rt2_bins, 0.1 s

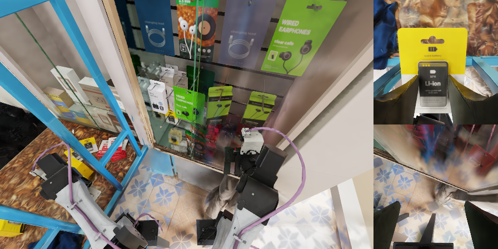R 190 -242 303, 83 2 -56, 1 -100 -1, 87. L 106 376 207, 12 51 -85, 92 -38 -10, 39. Camera -82 -61 866, 62 1 -78, -1 -100 -3

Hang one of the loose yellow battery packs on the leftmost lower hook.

0 128 128 128 128 128 128 0 125 117 130 128 127 122 255
